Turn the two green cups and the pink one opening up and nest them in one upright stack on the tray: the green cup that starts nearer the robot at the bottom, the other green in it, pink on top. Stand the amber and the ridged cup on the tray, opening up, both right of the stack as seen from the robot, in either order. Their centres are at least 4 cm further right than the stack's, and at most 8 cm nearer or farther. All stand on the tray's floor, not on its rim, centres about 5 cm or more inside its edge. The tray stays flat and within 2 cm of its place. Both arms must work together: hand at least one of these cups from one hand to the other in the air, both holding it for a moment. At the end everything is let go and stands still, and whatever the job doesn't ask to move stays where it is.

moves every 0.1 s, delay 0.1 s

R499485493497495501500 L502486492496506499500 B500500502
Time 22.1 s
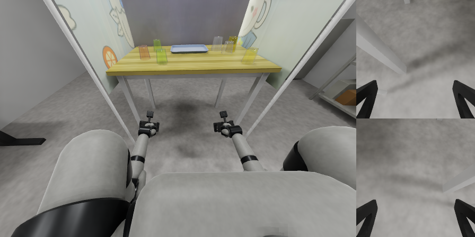C546 R582657387508565575599485503089e577604269 L446654388485564576598520502089e457603269

R500473484493490501500 L504474485493511498500
R500458478490484501500 L503462477489516498500
R500454472488481502500 L504456471487520498500
R502449472488480502500 L502451470487521498500
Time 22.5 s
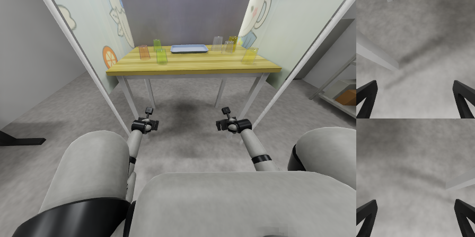C546 R580644380493573568597489522089e587600266 L450642381502572570597514482089e447600265

R505447474489481500500 L501452470486520499500
R505451476490482500500 L502455474488518499500
R503456478490484501500 L500458478490516499500
R505468483492489500500 L499471482492512499500
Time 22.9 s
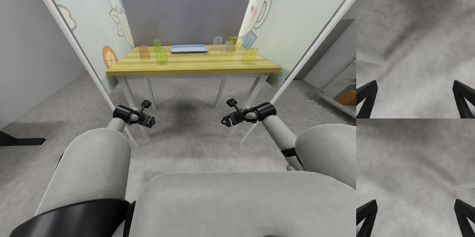C546 R580623370474582552587496549089e605587265 L453623369524582552588504453089e430587264

R503476489495492500500 L498479487494508500500
R501490493497496500500 L498490493496504501500
R502498496 L498497497
R501500498 L498500499
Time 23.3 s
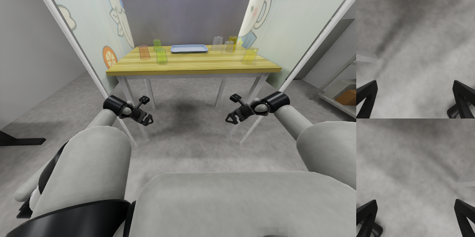C546 R581615366470585544582499558089e613578266 L454615365530585545583501444089e423578265

R501501498 L498502498
R501501498 L498502498
R501501498 L499501499
L499501499
hold
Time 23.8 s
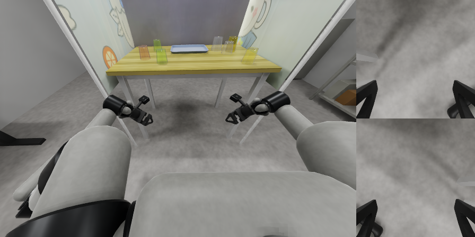C546 R581615366470585544582499557089e613578266 L453615365529585544583501444089e422578265

R500493499e500493501 L499493500e500493500
R500485500e500485501 L499486500e500486500
R501482501e498481500 L498481502e501481499
R503479503e496479499 L497479503e504479498
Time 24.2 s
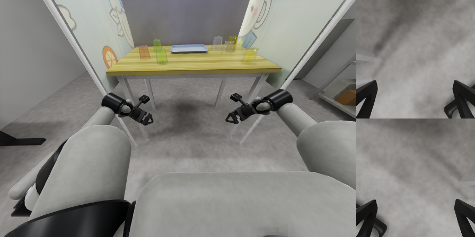C546 R580613365469585542582502558089e614575267 L454613364531585542582498443089e422575266

R501479502e495476498 L499478502e505477497
R501478502e496476499 L500477501e504476497
R500480501e495477498 L499479501e505477497
R502479501e494476498 L499478501e505476496
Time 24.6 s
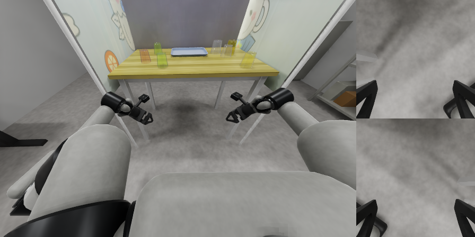C546 R577610361469585543582500558089e611573263 L451611360530585543583499444089e418573262

R501478501e495476498 L500477501e504476497
R499479500e496477499 L501477500e503477497
R499480501e495478498 L500479501e504478497
R501479501e495476498 L499478501e504476497
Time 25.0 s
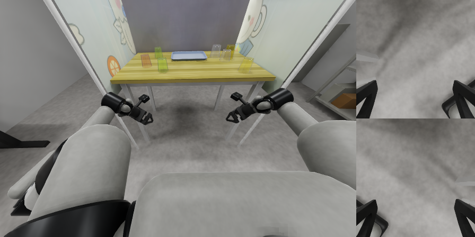C546 R576611363469585543582500558089e610574264 L449611362530585543583499444089e417574263

R501478501e496476499 L500477501e504476497
R500481500e495478498 L499479501e504478497
R502479501e495476498 L498478501e505476497
R501478502e496475499 L501477501e504476497
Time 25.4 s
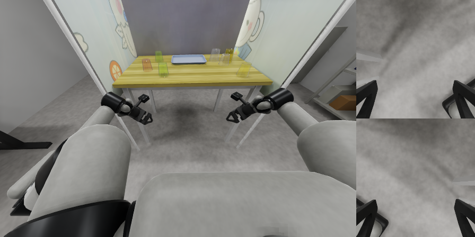C546 R578613362469585543581500558089e612577264 L451614361529585543583500444089e420577261

R500480501e495477498 L499479501e505477497
R501478501e494475498 L499477501e505476497
R502478501e495475498 L500477501e504476497
R500480501e496477499 L501478501e504477497
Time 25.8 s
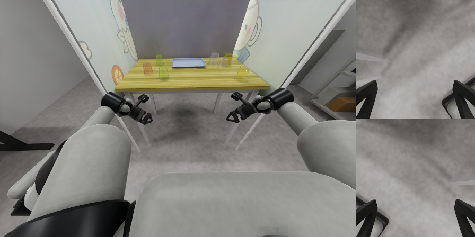C546 R578612362470585544582499557089e611576262 L450613362530585543582500443089e418576263

R499481501e495478499 L500480501e504478497
R501479501e495476498 L499478501e504476497
R501479501e496476499 L500477501e503476497
R500482500e495478498 L499480501e504478497
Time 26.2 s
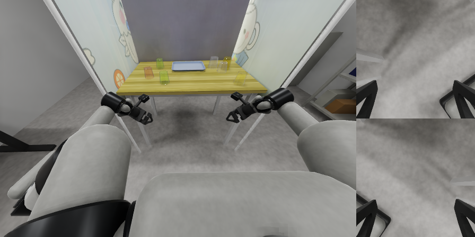C546 R573610364469585543582500558089e607574265 L447611363530585543582499443089e414574265

R502479501e495476498 L499478501e505476497
R501478502e495476499 L500477501e504476497
R500481501e494477498 L499480501e505477496
R501479502e494475498 L499478501e505476496
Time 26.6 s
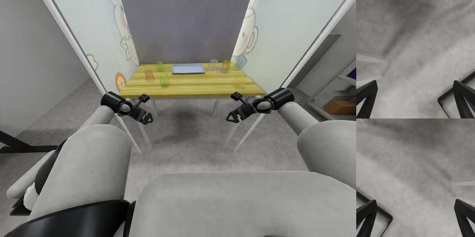C546 R575611363469585543582500558089e609574264 L448611362530585543582499443089e416575263

R501478501e495476498 L500477501e504475497
R500479501e496477499 L502479500e504477497
R499482501e495478498 L499479501e504478497
R500480501e495476498 L498478501e504476497
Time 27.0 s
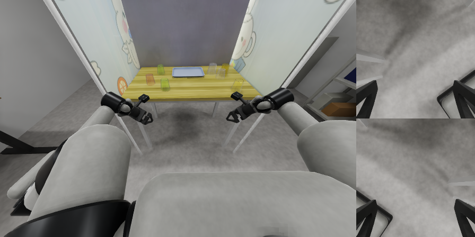C546 R578610361470585544582500557089e611574262 L451611360530585543583500444089e419574262

R501479501e496476498 L501478501e504476497
R500481500e495478498 L499479502e505478497
R501480501e495476498 L499477502e505476497
R501479501e496476498 L501477501e504476497
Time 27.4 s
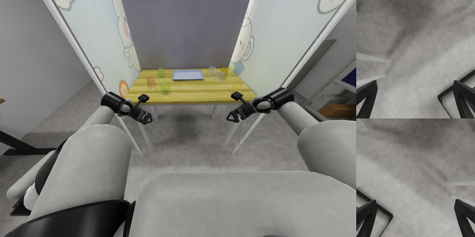C546 R577612362470585543582500558089e611576263 L449613360529585543583500444089e418576261

R501481500e495477498 L499480501e505478496
R501479501e494475498 L499478501e505476496
R501479501e495475499 L501477500e504475497
R500479501e496477499 L501478500e503477497
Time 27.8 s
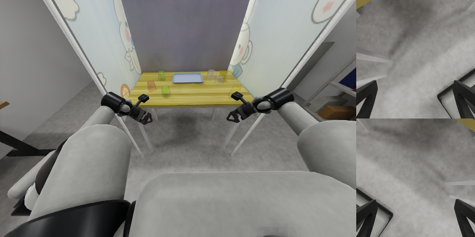C546 R576611362470585544582499557089e609574264 L448612362529585543583500444089e416575263

R499481501e495478498 L499480501e504478497
R501480501e495476498 L499478502e505476497
R501479501e496476499 L501478501e504476498
R500481501e495478498 L500479501e505478497
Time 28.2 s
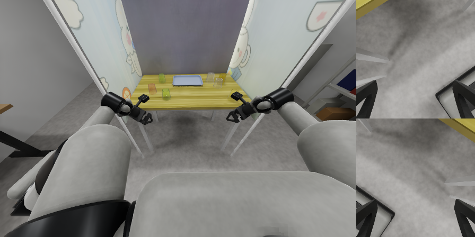C545 R582610363470585544582500557089e615573264 L456611363530585542582499443089e422573265

R501480501e494476498 L498478501e505476497
R501478501e495476499 L500477501e504476497
R500480501e496477499 L501478500e503477498
R499482501e496478499 L500480501e504478497
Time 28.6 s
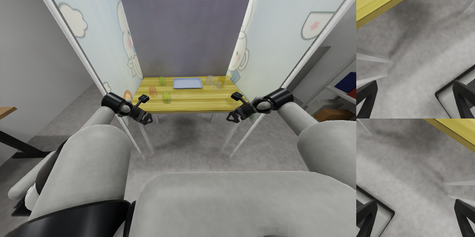C546 R581615366470585544582500557089e615578267 L454616365530585543583499444089e422578266

R500480501e495476498 L499478502e504476497
R501480501e494477498 L498478502e505476497
R502479501e494476498 L499477502e506475497
R501479501e495475498 L501477501e505475497
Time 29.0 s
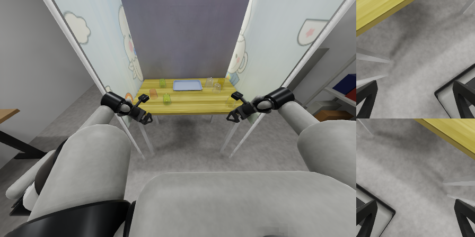C546 R579613360470585544582499557089e612577261 L451614359529585543583500444089e419577260

R499480500e495476499 L501477501e504477497
R500481501e495478498 L500479501e505478497
R501480501e495476498 L499478501e505476497
R501479501e495476499 L501478501e504476497
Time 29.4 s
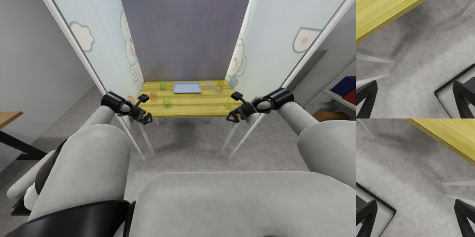C545 R579609364470585544582500557089e611573265 L451610364530585543582500443089e418573266

R500481501e494477498 L500480501e505477497
R502485501e494482498 L498484501e505482496
R501491501e495488498 L499490501e504489497
R500498501e495495499 L500497501e504495497
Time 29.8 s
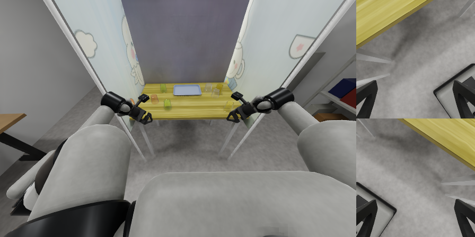C547 R578610360470585544582499557089e611574262 L450611360529585543583500444089e418574261

Re495497499 Le504497497
Re495497499 Le504498497
Re495498499 Le504498497
Re495497499 Le504497497
Re495497499 Le504497497
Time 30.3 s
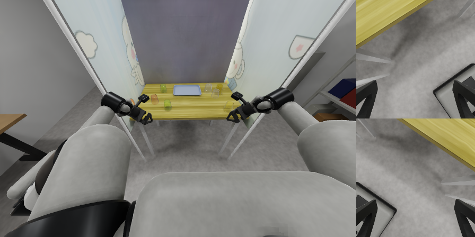C546 R578612361470585544582499557089e611576262 L450613360530585543583500444089e418576261

Re495497499 Le504497497
Re495497499 Le504497497
B505500500
B510500500
B515501500
B518501500
B519501500
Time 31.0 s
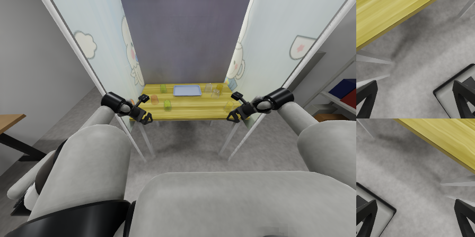C546 R578613361471585544582499557089e611576262 L450613361530585543582500443089e418576262

B519501500
B519501500
B519501500
B519501500
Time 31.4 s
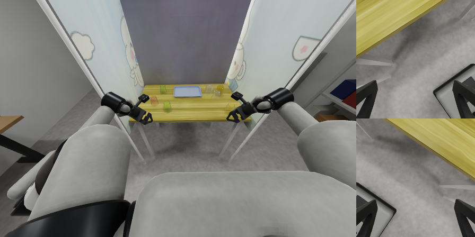C546 R576613363471585544582499557089e609576264 L449613363530585543582500443089e416576264

B519501500
B518501500
B518501500
B518501500
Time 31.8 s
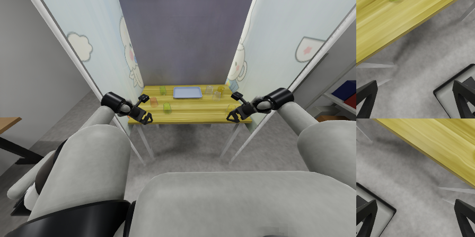C546 R576611361470585544582499557089e609574262 L448611360530585543583500444089e416574261

B519501500
B519502500
B519502501
B519502500
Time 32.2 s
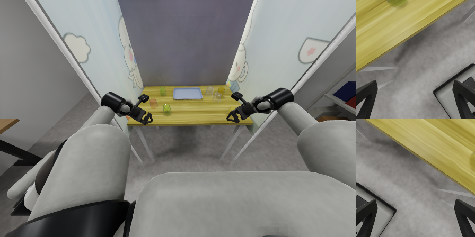C546 R577613362471585544582499557089e610576263 L450614361530585543582500443089e417576263

B519501500
B519501500
B519501500
B518501500
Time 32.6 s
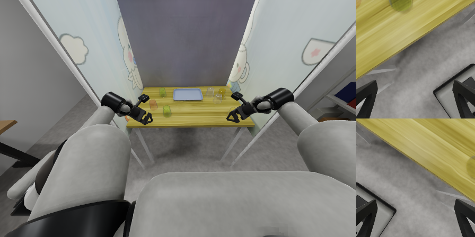C546 R578614365471585544583499556089e610577265 L450614364530585543582500443089e417577266

B518501500
B518501500
B519501500
B519502500
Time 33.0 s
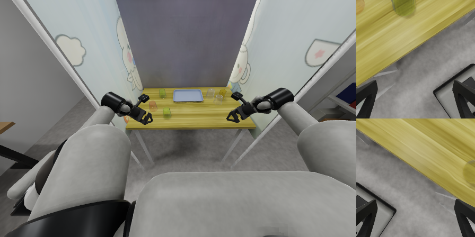C547 R579613361471585544582499557089e611577261 L451614360530585543582500443089e419577262

B519502500
B519502500
B519501500
B519501500
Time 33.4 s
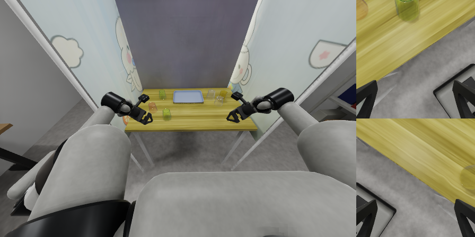C546 R577614363470585544582499558089e611578264 L450615361529585543583500444089e418578262

B519501500
B518501500
B518501500
B518501500
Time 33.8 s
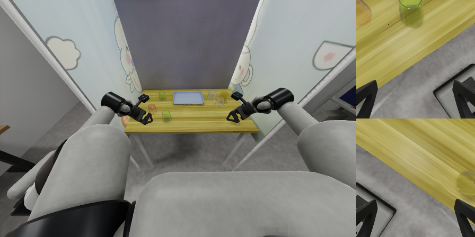C546 R579611364470585544582499558089e612575265 L451612362529585543583500444089e419575263

B519502500
B519502500
B519502500
B519501500
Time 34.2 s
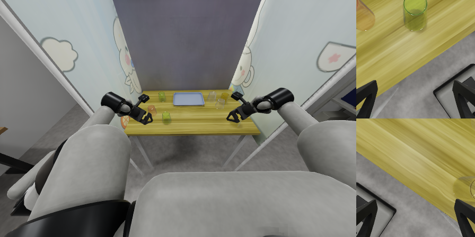C546 R577612362471585544582499557089e609576262 L449613361530585543582500443089e417576263

B519501500
B519501500
B519501500
B519501500
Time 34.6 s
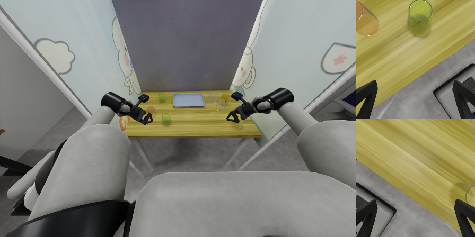C546 R572614363470585544582499557089e605577264 L445614362530585543583500444089e413577263

B518501500
B518502500
B518502500
B519502500
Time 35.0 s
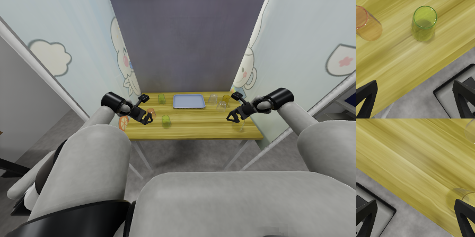C546 R578611363470585544582499557089e611575264 L450612362530585543583500444089e418575263

B519501500
B519501500
B519501501
B519501500
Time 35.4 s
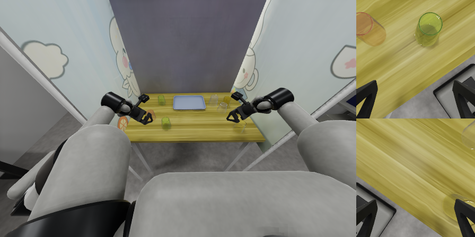C546 R580612363470585544582499557089e613576264 L452613362530585543583500444089e420576263

B519501500
B519501500
B519502500
B519502500
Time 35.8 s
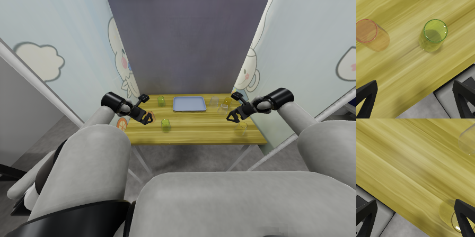C547 R580616361471585544583499556089e612579262 L453616362530585543582500443089e420579263

B518502500
B518501500
B518501500
B519501500
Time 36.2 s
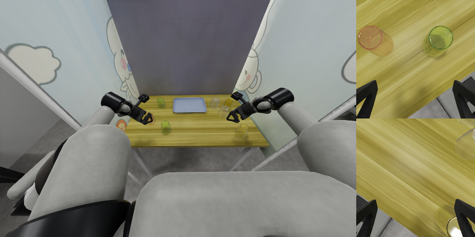C546 R578613363471585544583499556089e609576264 L450613363530585543582500443089e417576265

B519501500
B519501500
B519501500
B519502500
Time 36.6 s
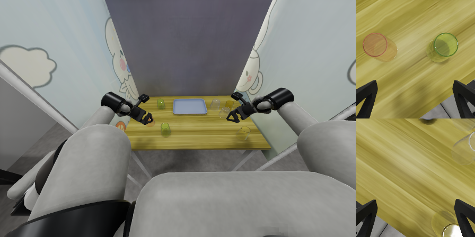C546 R580613363471585544583499556089e612576263 L452614363530585543582500443089e419576265

B519502500
B519502500
B519501500
B518501500
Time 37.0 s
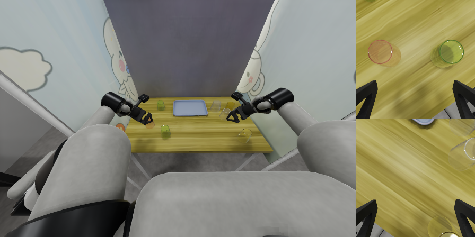C546 R579615367471585544583499556089e611578267 L451615367530585543582500443089e418578268

B518501500
B518501500
B518501500
B519501500
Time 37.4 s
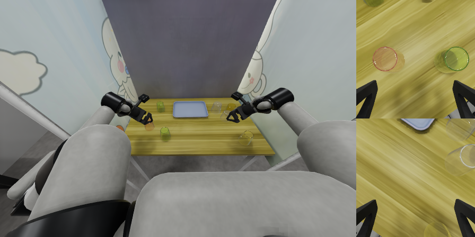C546 R579615360470585544582499557089e613579261 L452616359529585543583500444089e420579260

B519502500
B519502500
B519502500
B519501500
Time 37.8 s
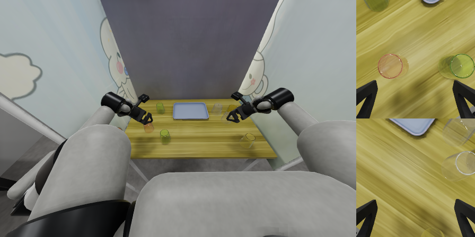C545 R577611366470585544582499557089e610575267 L449612364529585543583500444089e417575265

B519501500
B518501500
B518501500
B518501500
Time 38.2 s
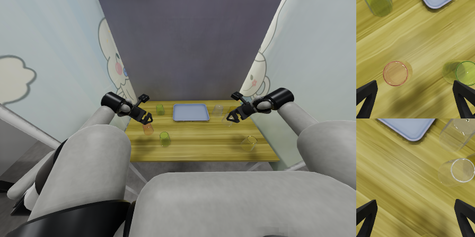C546 R578611363470585544582499557089e610575264 L450612362530585543583500444089e418575263

B519501500
B519502500
B519502500
B519502500
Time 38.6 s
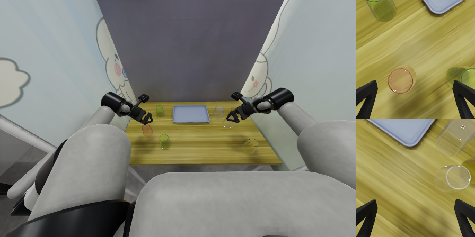C546 R579615364471585544582499557089e611579265 L451616363530585543582500443089e418579265

B519501500
B519501500
B519501500
B519501500
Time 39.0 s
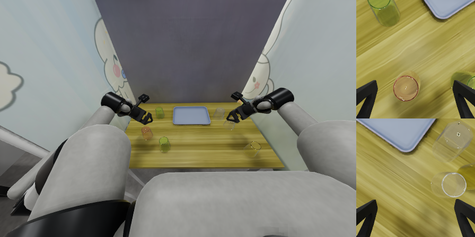C546 R577611364470585544582499557089e610575265 L449612362530585543583500444089e417575264

B518501500
B518501500
B518502500
B519502500
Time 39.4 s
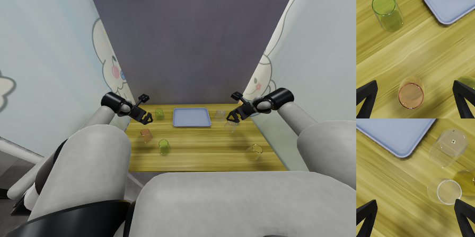C545 R577610361470585544582499557089e609573262 L449611360530585543583500443089e417573262

B519502500
B519501500
B519501500
B519501500
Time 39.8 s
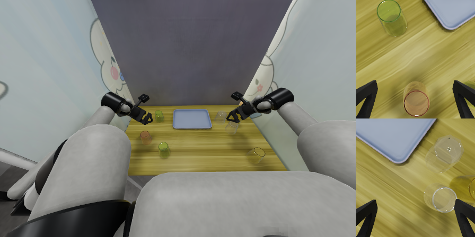C546 R577612365470585544582499557089e610575266 L449613364530585543583500444089e417575265

B519501500
B519501500
B519501500
B518502500
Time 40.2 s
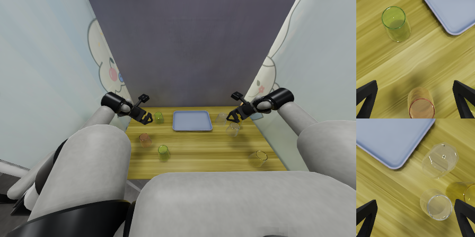C545 R578611366471585544583499556089e610574266 L450611366530585543582500443089e417574267

B518502500
B518502500
B519501500
B519501500
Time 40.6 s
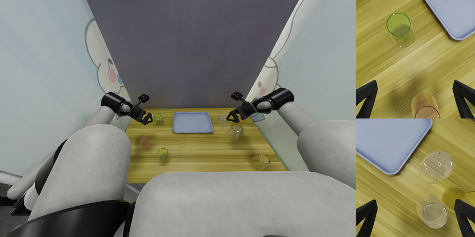C547 R577614364471585544582499557089e609578264 L449615363530585543582500443089e417578264

B519501500
B519501500
B519501500
B519501500
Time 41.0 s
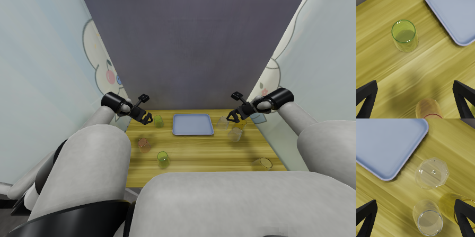C546 R579615367470585544582499558089e612579268 L451616365529585543583500444089e420579266

B519501500
B513501500
B508501500
hold
